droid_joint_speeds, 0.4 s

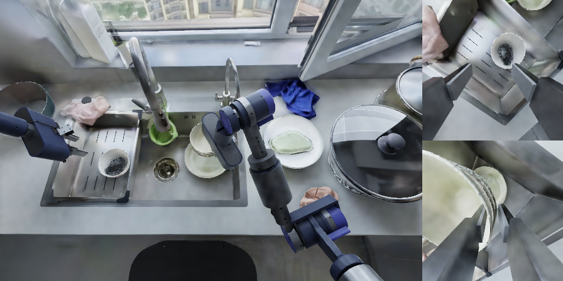R joints 141 -93 -98 -80 9 119 89, 510 -110 258, 17 10 -98, -84 -50 -19, 16. L joints 32 43 -36 -106 -69 90 -12, 516 340 300, 16 -19 -97, -79 -62 -1, 60. Camera 227 -117 965, 42 3 -91, 1 -100 -3

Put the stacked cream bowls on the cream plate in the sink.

[-0.20, -0.03, -0.04, 0.28, -0.10, -0.49, 0.13, 1.00, 0.00, 0.00, 0.00, 0.00, 0.00, 0.00, 0.00, 0.34]
